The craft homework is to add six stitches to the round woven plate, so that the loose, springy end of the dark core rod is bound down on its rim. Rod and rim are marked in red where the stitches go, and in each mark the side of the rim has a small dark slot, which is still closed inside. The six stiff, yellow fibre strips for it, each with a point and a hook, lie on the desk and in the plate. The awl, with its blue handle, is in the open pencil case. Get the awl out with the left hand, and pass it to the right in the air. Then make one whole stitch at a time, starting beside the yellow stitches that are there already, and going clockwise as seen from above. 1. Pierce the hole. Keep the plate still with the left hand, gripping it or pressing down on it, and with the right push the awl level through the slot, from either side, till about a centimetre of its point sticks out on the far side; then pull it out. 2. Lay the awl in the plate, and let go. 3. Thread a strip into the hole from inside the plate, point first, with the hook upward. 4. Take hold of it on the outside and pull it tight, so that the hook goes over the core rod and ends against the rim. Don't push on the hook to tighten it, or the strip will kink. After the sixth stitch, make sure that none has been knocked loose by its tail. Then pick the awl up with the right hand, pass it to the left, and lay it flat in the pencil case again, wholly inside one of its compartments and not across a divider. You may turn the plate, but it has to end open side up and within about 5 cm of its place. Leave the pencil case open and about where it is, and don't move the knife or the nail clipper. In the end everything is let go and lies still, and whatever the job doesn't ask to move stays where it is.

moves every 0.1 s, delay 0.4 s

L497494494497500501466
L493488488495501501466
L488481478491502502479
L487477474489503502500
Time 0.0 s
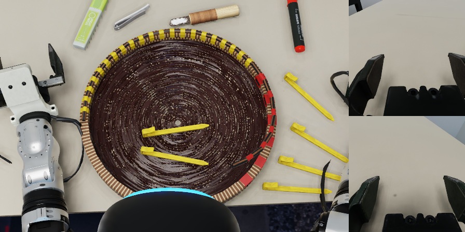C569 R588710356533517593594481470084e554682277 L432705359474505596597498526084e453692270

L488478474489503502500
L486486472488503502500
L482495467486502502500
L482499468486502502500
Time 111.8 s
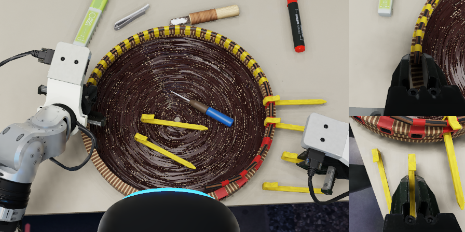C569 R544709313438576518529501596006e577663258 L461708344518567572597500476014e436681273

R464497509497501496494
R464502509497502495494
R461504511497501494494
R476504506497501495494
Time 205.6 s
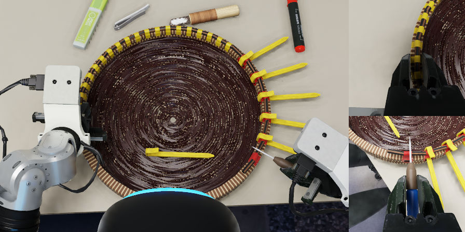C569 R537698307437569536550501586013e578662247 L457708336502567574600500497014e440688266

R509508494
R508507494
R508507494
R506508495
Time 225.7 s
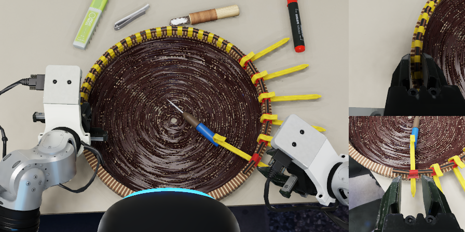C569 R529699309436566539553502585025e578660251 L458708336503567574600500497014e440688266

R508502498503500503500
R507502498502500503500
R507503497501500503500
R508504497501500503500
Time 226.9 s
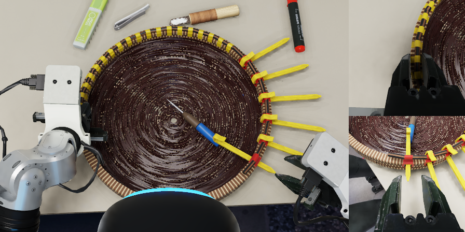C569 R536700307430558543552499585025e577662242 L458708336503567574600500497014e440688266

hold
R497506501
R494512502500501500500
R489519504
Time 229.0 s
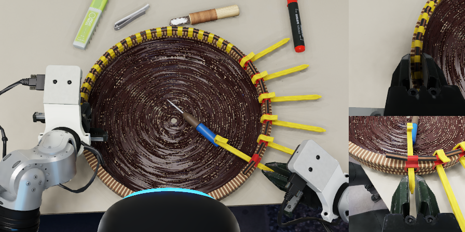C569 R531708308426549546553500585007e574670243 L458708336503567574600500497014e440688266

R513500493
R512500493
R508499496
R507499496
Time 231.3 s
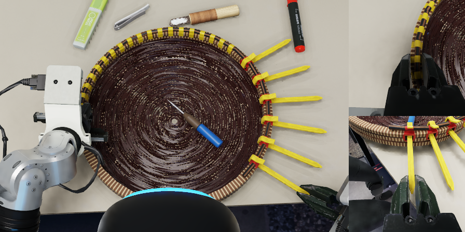C569 R544709300422541548553501585008e572670236 L458708336503567574600500496014e440688266

hold
hold
R497492502500500499500
R495484503499501499500
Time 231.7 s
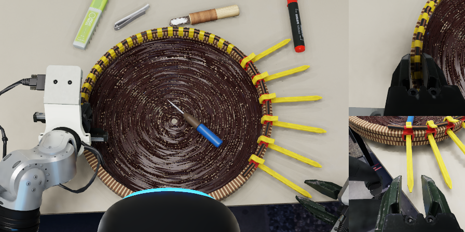C569 R545709301423541548553500585025e572669236 L458708336503567574600500496014e440688266

R483470511498502497500
R473462520497504495500
R465468524496504494500
R464480523495505494500
R467489521495506494500
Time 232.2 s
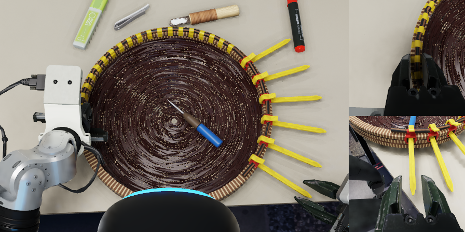C569 R543706301423543547553501585025e574667237 L458708336503567574600500496014e440688266

R468501518493506493500
R468509517492506493500
R468514517491505492500
R471520513491505492500
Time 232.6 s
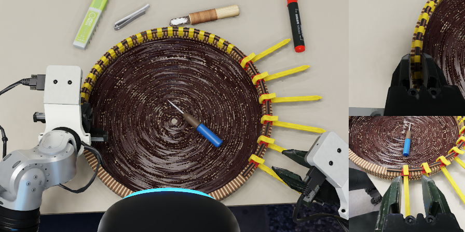C569 R532695310429550549557499582025e577661243 L458708336503567574600500496014e440688266

R477523510492504492500
R483523508493504493500
R488518509495503494500
R490512509497502495500
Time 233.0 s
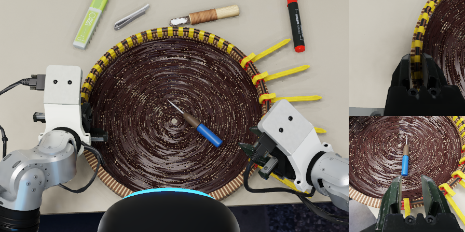C569 R520695318435557551561499579025e576665258 L458708336503567574600500496014e440688266

R494507507499502497500
R495505506499502498500
R495503507
R493502508500501498500
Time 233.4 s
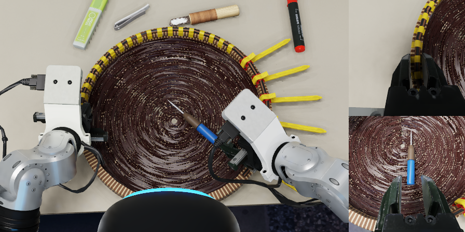C569 R513702321441565548564502577025e570671268 L458708336503567574600500496014e440688266

R494502508
R494502507501501497500
R494502507
R496500506
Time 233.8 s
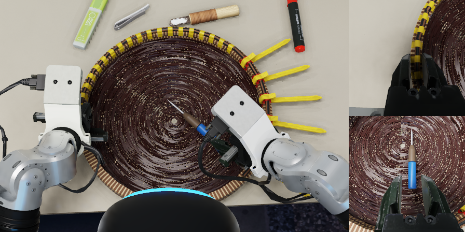C569 R511704322443567547565502576025e567673271 L458708336503567574600500496014e440688266

R498499505
R500497505
R499496505
R499496505
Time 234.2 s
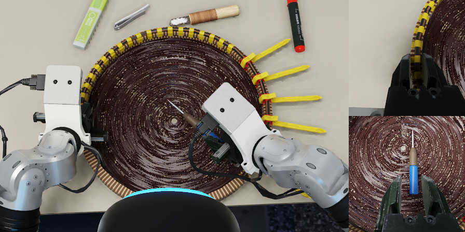C569 R509706323444569546565502576025e565674273 L458708336503567574600500496014e440688266

R499496505
R500497504
R499497502
R499498501
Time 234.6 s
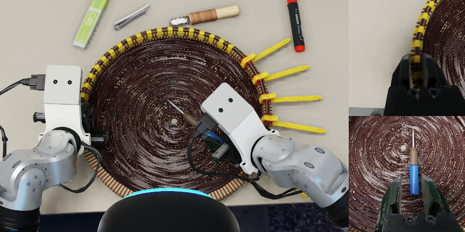C569 R509706323445569546566502575025e565675274 L458708336503567574600500496014e440688266

hold
hold
hold
R498505502
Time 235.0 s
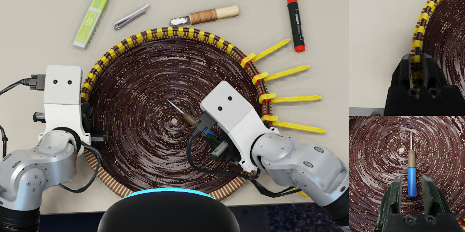C569 R509706324445569548566500575025e564675274 L458708336503567574600500496014e440688266

R497510504
R495519508
R493525510
R492524511
R492520510
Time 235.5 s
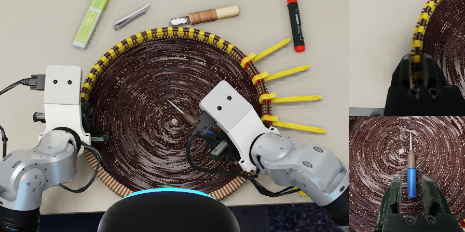C569 R509706325446569548566500575025e564675274 L458708336503567574600500496014e440688266

R494513507
R495509505
R497505502499499500475 L500500500500500500515
R498502501500499500475 L500500500500500500515
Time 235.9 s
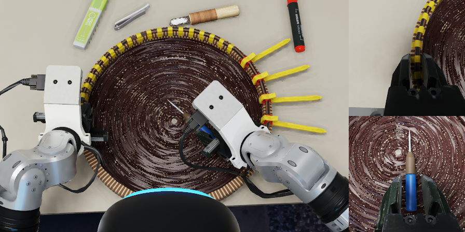C569 R506713328446569548566500575025e561677275 L458708336503567574600500496014e440688266

R500501500500500500487 L500500500499500500512
R500501499500500500487 L501502499
R500501499500500500487 L501502499
L502502498
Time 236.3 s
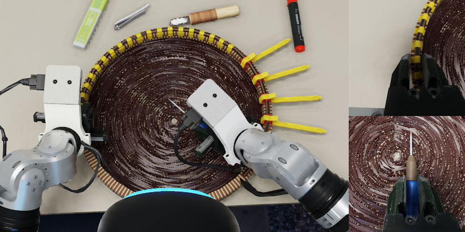C569 R505716330446569548566500575014e559678276 L458708336503567574600499497021e440688266

L502501499
R499495499 L501492496
R499490499 L501484493
R497481503500501505490 L504471493503502497492
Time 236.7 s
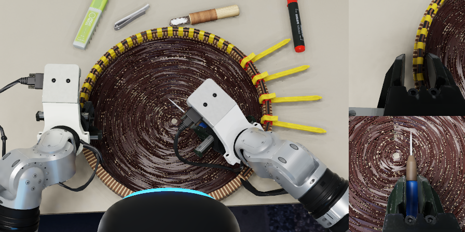C569 R505716330446569548566500575014e559678276 L457708336502567574600500498028e440688266

R496474508502503510490 L508465493504503494492e491492506
R495473512503505516490 L513469500507504488495e490493503
R493474514504506519490 L520475506508505483500
R492475516504507521490 L524480511510506480500
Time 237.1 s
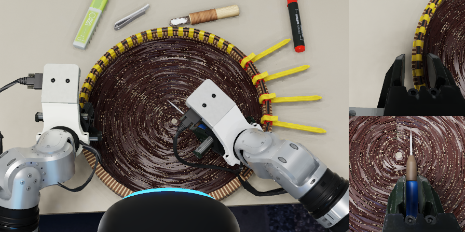C569 R504715329445569547566501575014e559678276 L457705335502568574600500497026e441688267

R492476517503507522490 L520481514510505481500
R493476517503508522490 L518481515511504481500
R493477517504508522490 L518483514510504481500
R493476516504507522490 L517483514510504481500
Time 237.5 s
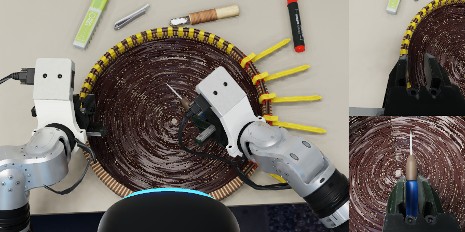C569 R502707333438558553570510571013e559679275 L463695335516561578599486491021e439687268

R494477516504507522490 L517483514510504482500
R495477516504507521490 L518483514510505481500
R494477515504507521490 L519484514510505481500
R494477515503507521490 L519484514510505482500
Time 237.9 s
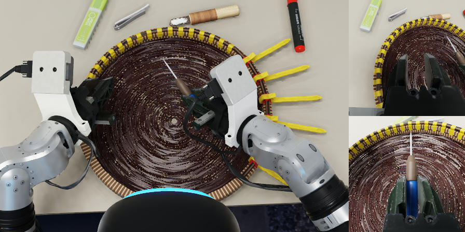C569 R499700338431539561571525565013e556682273 L471689339534545583592464482021e442688268

R494477515503507522490 L520482514510505482500
R495478515503507521490 L520482514510505482500
R495479514504507521490 L520483513510505482500
R496483511503505517490 L516487510508504486500
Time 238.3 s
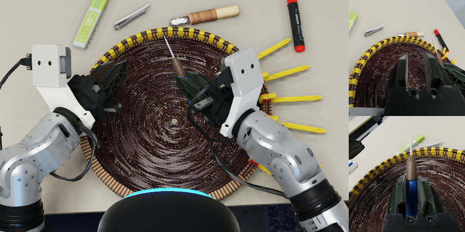C569 R497693344429519568569540561013e552686272 L477683344547526584580447471021e445690268

R496485508503503513490 L512489508507503489500
R497491504502501507490 L507493504504502495500
R496493501502500504490 L505496502503501498500
R497495500 L503498500
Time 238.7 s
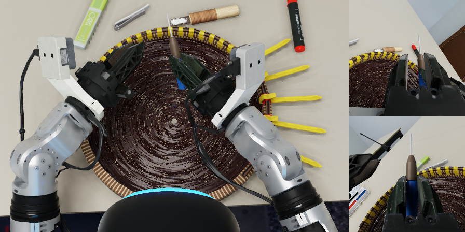C569 R495687348433500574562554556013e546688272 L484677348555505583564434461021e449691270

R496495499 L503498500
R496496499 L503499500
R496496499 L503499499
R496497498 L502499499
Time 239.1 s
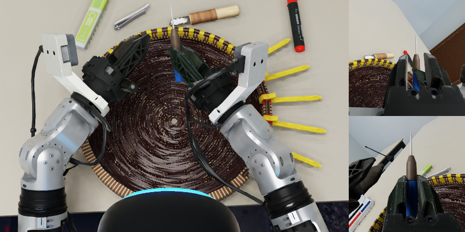C569 R495685350436493577560558555013e543689272 L486675350557498582559432457021e451691271

R497498498 L501498500
R498499499 L501498500
hold
hold
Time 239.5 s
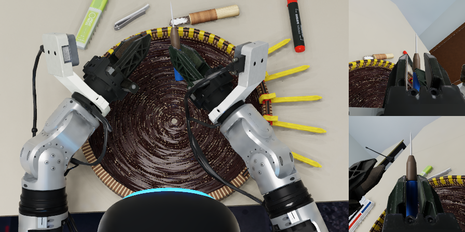C569 R495684350436493576559558555013e543689272 L486675350557497582559432457021e451691271

L505500505
L510500509500501500500
L514503515
L514505517499501501500
L513506516
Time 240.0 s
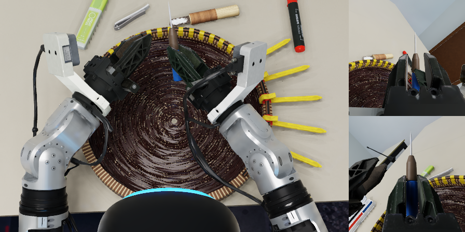C569 R494684350435492576559559556013e543689272 L486675350557497582559432456021e452691271

L509506511
L507505509
L506503508
L506502509
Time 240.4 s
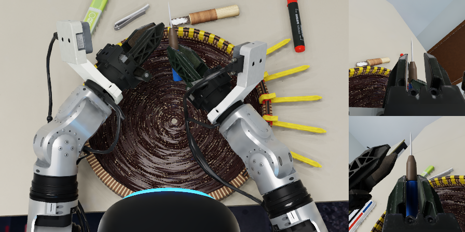C569 R494684350435492576559558556013e543689272 L491674355559496581558433454021e454689275

L506502508
L505501508
L505501507
L504501506
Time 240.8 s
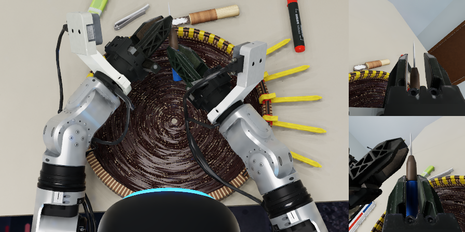C569 R494684350435492576559558556013e543689272 L494675358559497581558433455021e456688278

L503502503499500501479
L501501502500500501479
L501501501500500501491
hold
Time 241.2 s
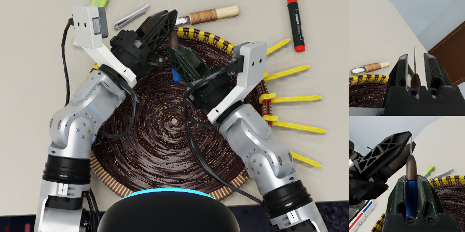C569 R494684350435492576559558556013e543689272 L496675360558497581559433455021e457687280

hold
hold
hold
hold
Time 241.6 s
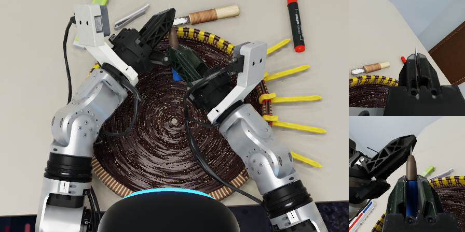C569 R494684350435492576559558556013e543689272 L496675361558497581559433455002e458686281

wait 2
R499500499500500500519
R499500499500500500519
R500500500500500500516
R502502501 L500498499
R502502501 L500498499
R502502501
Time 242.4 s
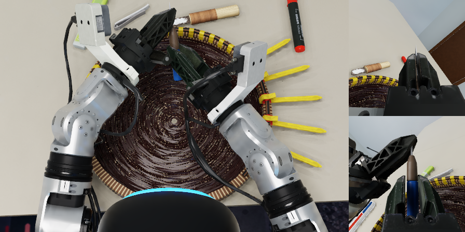C569 R494683350435492576558558556022e543689272 L496676361558498581560433455002e458686281

R502501501 L500498500
R508503493
R514503486
R525501480500501497500 L493499497499500502498
R531497480500502495500 L486500494497500504498
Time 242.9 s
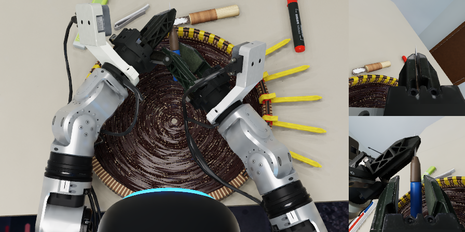C569 R494683350435491576558558557031e543689272 L496676361558498581560433455002e458686281

R531496483500502495500 L483500492496499504498
R531494490500503493500 L477501489494499506498
R536494496499505490500 L469501485493498508498
R540496499499506488500 L463501483492498511498
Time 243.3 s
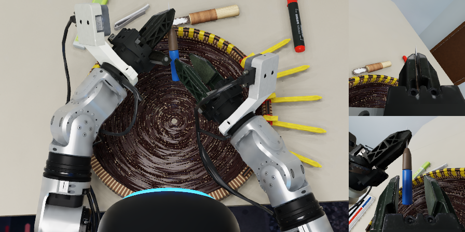C569 R500685345436495577561557555031e547689267 L495676361558499581561434456002e456686281

R541496500498506488500 L463500481491498510498
R542496501498506488500 L462500481491498510498
R543496501498507487500 L461501481490498510498
R529497500499505492500 L474501487493499507498
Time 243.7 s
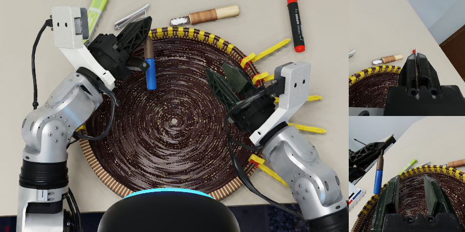C569 R512685342439502579569550552031e556687262 L485676357556510582568438461002e450686279

R529497500499505492500 L474501487493499507498
R535497501499506490500 L469501486493499508498
R544497501499507487500 L459500483492497510498
R531497501500505492500 L473501487494498506498
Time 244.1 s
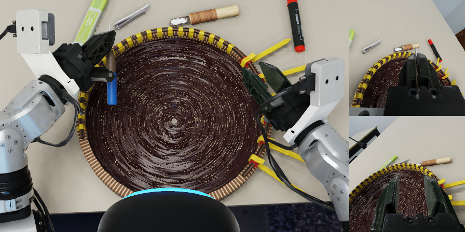C569 R526684342445513583579540546031e564682260 L473676351551526582577445469002e442683277

R531497501499505492500 L473503487493498506498
R537498501499506490500 L467503486492498507498
R546497501498508487500 L457503482490497510498
R534497501499506491500 L471503487493498506498e478481487
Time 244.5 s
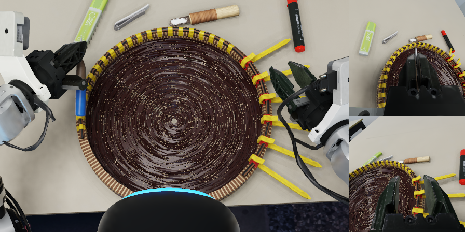C569 R536683342452520585586530542031e569678259 L462676346546537580584452474002e435679275

R535497502499506490500 L472506487493498506498e479482483
R539497502499507489500 L469508487493497507498
R548497501499508486500 L463509485492496508498
R543497501499507488500 L461515484491496509498
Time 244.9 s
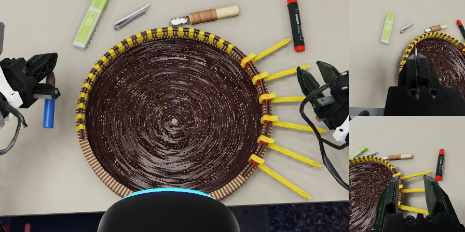C569 R547683342458527587591521537031e572673257 L452677342540549578589460479002e429674273

R538496501500507489500 L459519485492495509498e485482477
R533495501500506491500 L459522485493495510498e486481475
R525495501501505493500 L470514491496496507498
R517495501501503496500 L473512493497497506498
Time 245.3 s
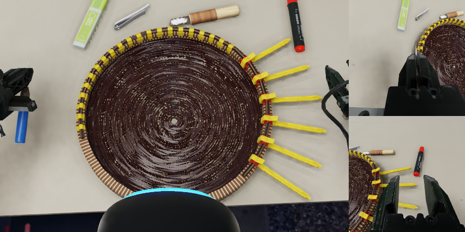C569 R558682342467534588594510532031e575669256 L442680336534559573593468483002e423668268

R510496500501502498500 L468514491496496507498
R509496500 L458520487494495510498
R508496500 L468513492497496508498
R508496500 L468512492497496508498
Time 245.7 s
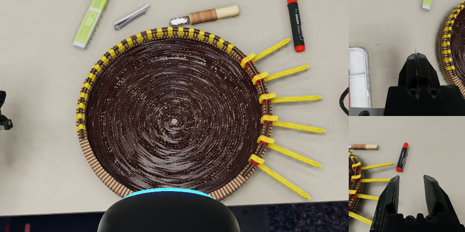C569 R565682342474537589596501528031e576666256 L432687331526569568596476488002e419663261

R506496500 L468513491497495508498
R504498501 L465515489496495509498
R502499500 L469511492497496508498
L475506495498496507498
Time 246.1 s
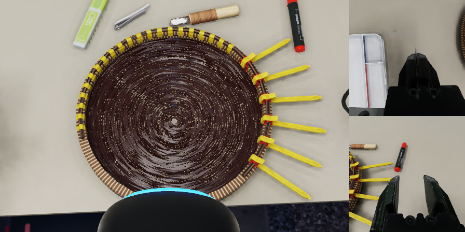C569 R567682342474537589596501527031e576666256 L423694327519575564598483490002e418661257

L478505495498496506498
L480505494498496505498
L480504494498497505498
L481502496499497504498
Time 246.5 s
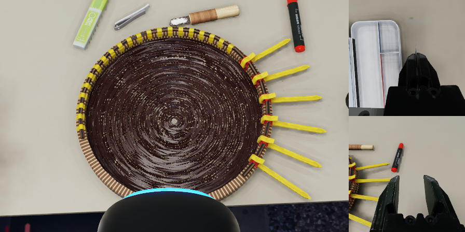C569 R568681342476537590597500526031e576666255 L416700324512579560599491493002e417660256

L482502496499497504498
L482502496499496504498
L482501496499496504498
L483500496499497504498
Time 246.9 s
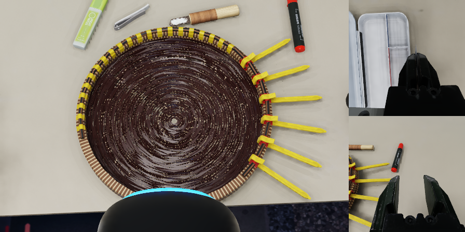C569 R568681342476537590597500526031e576666255 L412702322508581558600494494002e417659255

L486499497500497503498
L488497498501497503498
L489497499501497502498
L490495500501497502498
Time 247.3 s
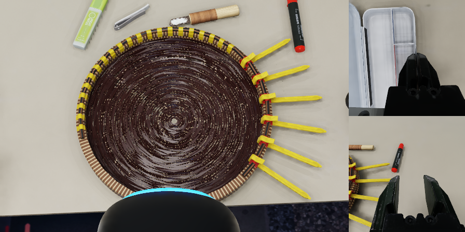C569 R568681342476537590596500526031e576666255 L410704321506582557600496494002e417659255

L491495500501497502498
L492496500501498502498
L495498499
L497499499
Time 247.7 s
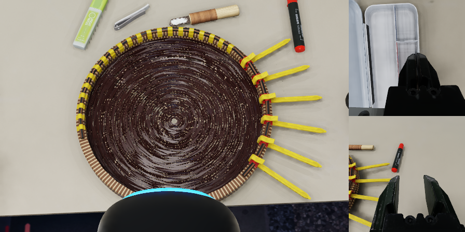C569 R568681342476537590596500526031e576666255 L409705321505583556600497495002e417659255

L498499500
hold
hold
hold
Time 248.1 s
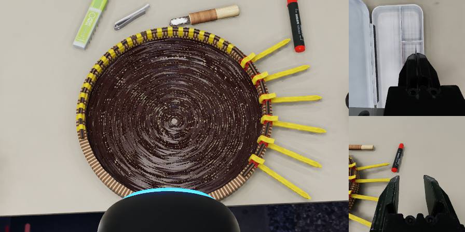C569 R568681342476537590596500526031e576666255 L407704321503582557600499496002e417659255

hold
L500505500
L501509500
L501518499
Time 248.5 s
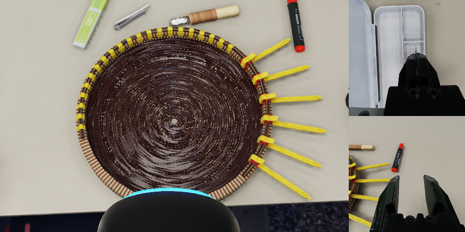C569 R568681342476537590596500526031e576666255 L406704321503582557600499497002e417659255

L502522499
L501518499500499499498
L501516499
L501514500
L501513499
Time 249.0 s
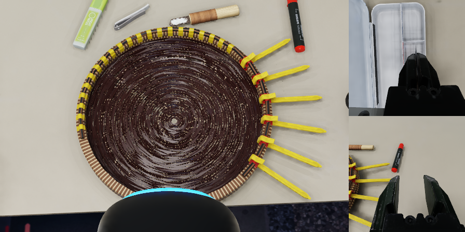C569 R568681342476537590596500526031e576666255 L407707321503582557600499496002e417660255

L501510500
L502509500
L502511500
L502508501
